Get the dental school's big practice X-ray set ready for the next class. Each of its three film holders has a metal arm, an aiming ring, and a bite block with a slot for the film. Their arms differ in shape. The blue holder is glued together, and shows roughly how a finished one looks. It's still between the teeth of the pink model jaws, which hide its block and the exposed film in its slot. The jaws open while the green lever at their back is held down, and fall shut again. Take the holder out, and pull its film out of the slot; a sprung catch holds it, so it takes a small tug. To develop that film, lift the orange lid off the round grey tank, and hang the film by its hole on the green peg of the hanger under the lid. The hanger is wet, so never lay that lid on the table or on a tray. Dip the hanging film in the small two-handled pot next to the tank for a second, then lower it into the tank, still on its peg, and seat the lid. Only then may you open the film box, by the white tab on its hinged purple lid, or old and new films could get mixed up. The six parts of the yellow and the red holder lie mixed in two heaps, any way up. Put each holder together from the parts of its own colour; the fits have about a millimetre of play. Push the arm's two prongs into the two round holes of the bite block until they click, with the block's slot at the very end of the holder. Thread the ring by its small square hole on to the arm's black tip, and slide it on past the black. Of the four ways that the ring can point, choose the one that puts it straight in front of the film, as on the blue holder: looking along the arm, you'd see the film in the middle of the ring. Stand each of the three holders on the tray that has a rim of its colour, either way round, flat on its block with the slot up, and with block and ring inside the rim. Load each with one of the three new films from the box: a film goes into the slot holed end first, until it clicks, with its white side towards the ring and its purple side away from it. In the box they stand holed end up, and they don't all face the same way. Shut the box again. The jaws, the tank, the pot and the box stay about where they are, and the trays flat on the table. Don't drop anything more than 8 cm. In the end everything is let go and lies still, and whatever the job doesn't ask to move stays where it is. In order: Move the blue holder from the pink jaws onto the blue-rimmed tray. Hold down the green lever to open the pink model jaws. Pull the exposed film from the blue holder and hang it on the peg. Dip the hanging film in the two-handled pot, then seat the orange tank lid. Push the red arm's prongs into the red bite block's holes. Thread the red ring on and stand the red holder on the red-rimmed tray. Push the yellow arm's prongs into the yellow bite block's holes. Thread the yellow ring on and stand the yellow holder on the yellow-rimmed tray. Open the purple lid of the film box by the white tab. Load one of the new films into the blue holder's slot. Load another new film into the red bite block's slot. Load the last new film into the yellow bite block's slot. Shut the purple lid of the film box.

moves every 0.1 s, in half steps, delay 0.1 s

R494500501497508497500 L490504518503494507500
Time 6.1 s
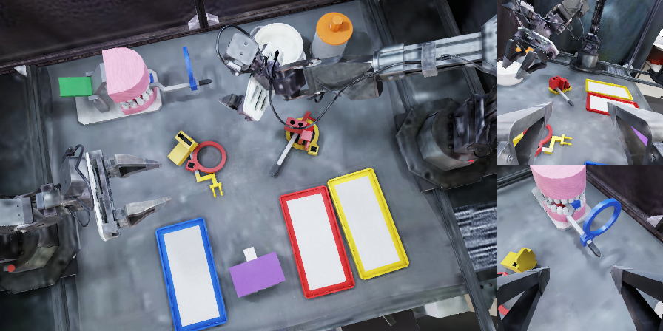C576 R487687337429565525465498406062 L463672284594518529468521592063

R490498502496518495500 L480508538504486514500
R478490501493528494472 L470514560504480522500
R472482495492532493472 L465510573504478527500
R474482492494522496483 L477500559502482519500
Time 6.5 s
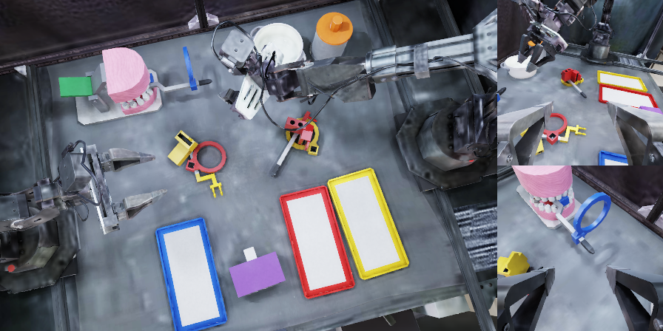C576 R485688339437570533451497413037 L458676291588530537458512590063

R474480492494524496500 L475498560500484520460
R472478495491530495500 L471496566498486525460
R475480494494524496500 L474494558498488521460
R474478492492524497500 L471492562497490523470
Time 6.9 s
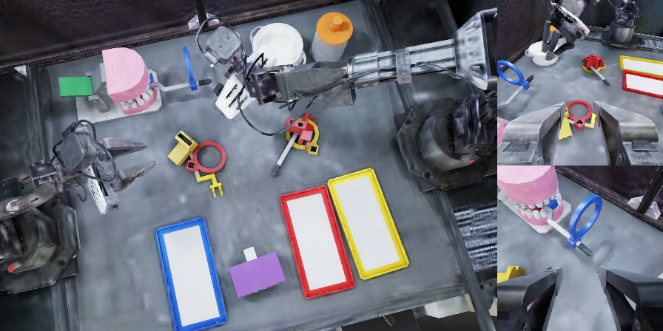C576 R482687339447575540438497422035 L452678301579543544450506586018

R472478493492528497500 L469494563495494528482
R474478492494526496500 L471494562496492524500
R474478492494524496500 L466494564492492521500
R474476492492526497500 L461490564490496522500
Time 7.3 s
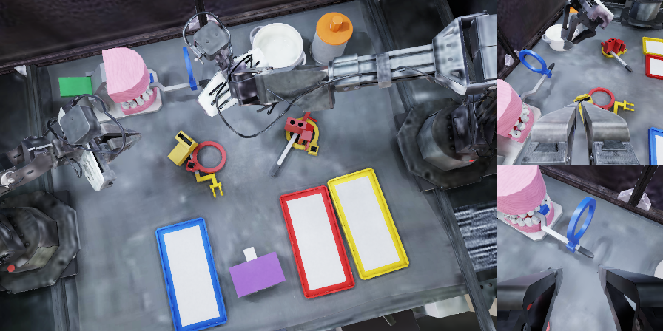C576 R479686339457578544426497433035 L447680309570557543448498586000

R475476494493526499500 L455490569488494521500
R474478492495526498500 L450488569486494517500
R472478493494526496500 L447490566484494518500
R473478495494526496500 L442490566484494518500
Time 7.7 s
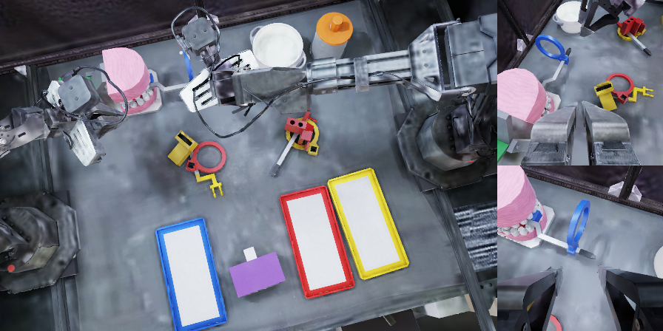C576 R476685339468582548416498446035 L437681319560570539447498585000

R474480496492526497500 L439492563483494516500
R474482496492528497500 L435492559484496514500
R475482498493528499500 L436492556484494512500
R476486505495528498500 L431492551483494510500
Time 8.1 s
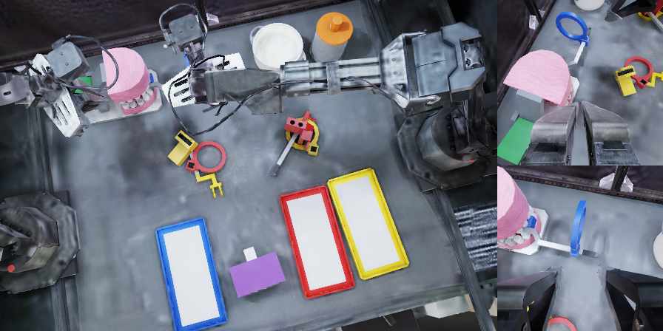C576 R472686339480586548408501461035 L426682328551580531445502583000

R476492509495526498500 L430494548483494510500
R478494510495524498500 L434492544484494509500
R483500516496518502500 L432494538484494508500
R486506522499514503500 L433496535483494506500
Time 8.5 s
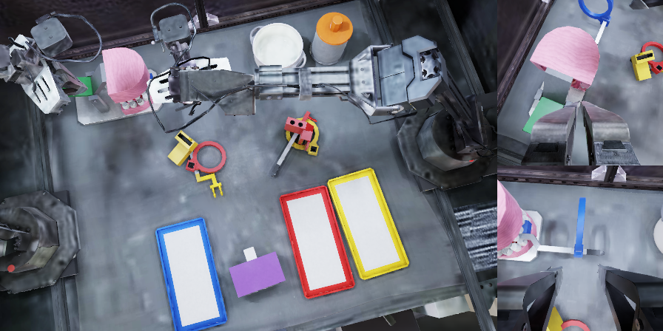C576 R469688340490588547404504473035 L415684334544587522443508582000

R488502521500510504500 L440496532486494504500
R491492513500506504500 L448498526487494501500
R494482507501504506500 L457500522489496501500
R495478503501502506500 L460500518491496500500
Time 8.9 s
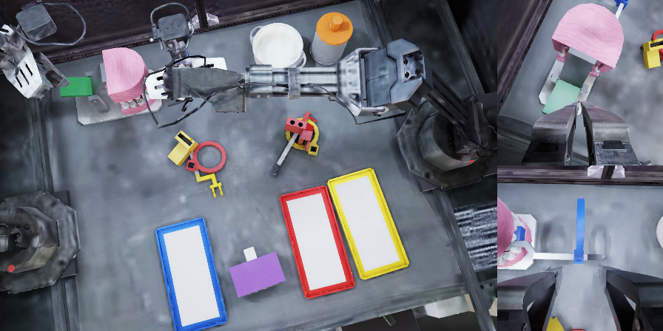C576 R468692343492588547403504476035 L405686337542590514441515579000

R495478503501502506500 L466496518494496501500
R496476502501502506500 L476492515
R495476503501502506500 L486494513499498498500
R496478502 L490498511
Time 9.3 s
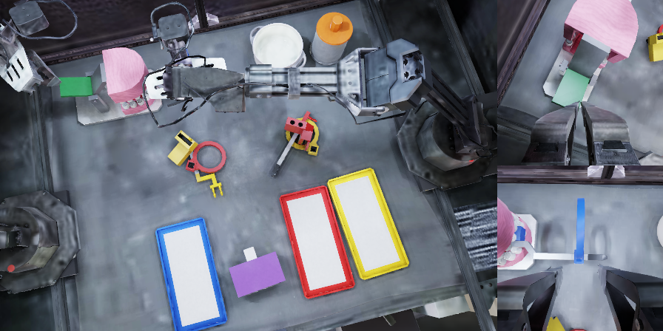C576 R468691343492588547403504477035 L401688338541591509440519578000

R496480502 L491500513
R498484501 L492502512501498497500
R498488501 L493502510
R501490502 L493502510
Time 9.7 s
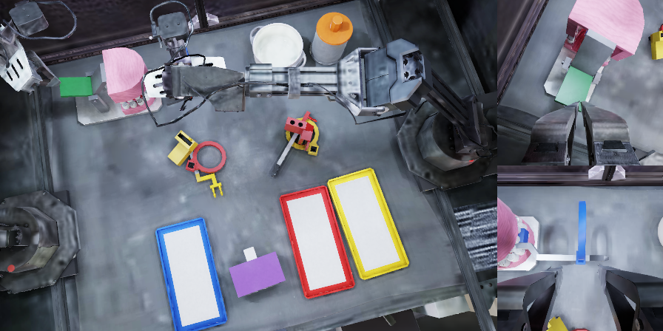C576 R468690343491588547403503477035 L400690339541591508440520578000

R500490500 L495498509
R500492500 L496494506
L497492503
L497492503
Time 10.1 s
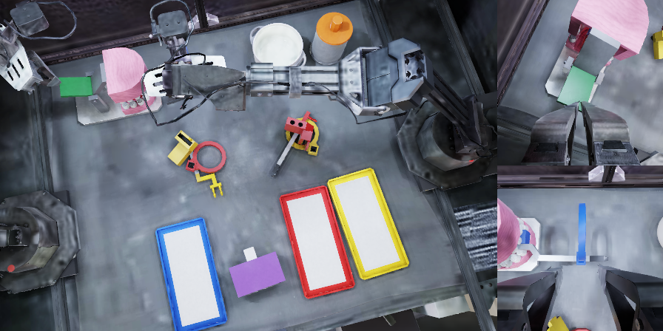C576 R468689343491588547403502477035 L400691339541591508440520578000

L497492503
L497492503
L499492503
L499494503
L499494503
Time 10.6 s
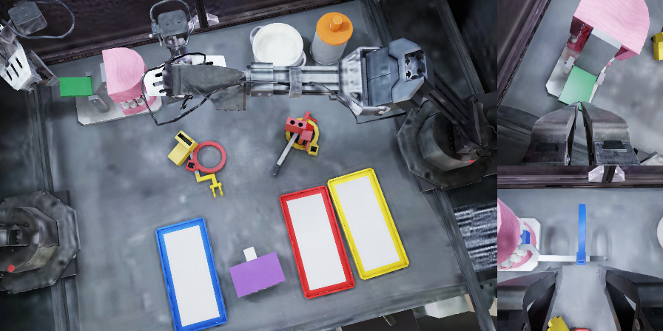C576 R468689343491588547403502477035 L399691340542590509440520577000

L501494502
L501494502
L501496502
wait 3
R500512509 L502508504
R498524514 L502518504
